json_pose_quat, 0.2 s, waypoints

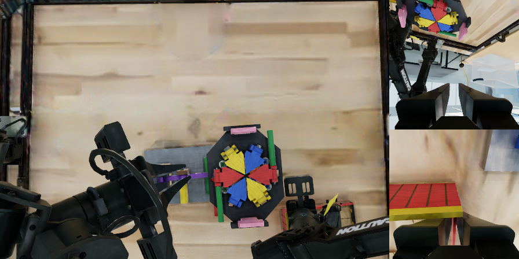R -138 -215 22, 12 -18 -98, 99 12 10, 5. L -33 33 364, 32 -76 -56, 91 41 -4, 13. Camera 3 -4 870, 5 3 -100, 0 -100 -3
{"right": {"position": [-0.138, -0.215, 0.022], "rotation": [0.106, 0.662, 0.742, -0.024], "gripper": 0.005}, "left": {"position": [-0.033, 0.033, 0.364], "rotation": [0.382, 0.474, 0.747, -0.268], "gripper": 0.013}}

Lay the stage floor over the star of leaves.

{"right": {"position": [-0.138, -0.215, 0.037], "rotation": [0.107, 0.663, 0.740, -0.024], "gripper": 0.000}, "left": {"position": [-0.033, 0.032, 0.364], "rotation": [0.382, 0.475, 0.746, -0.268], "gripper": 0.012}}
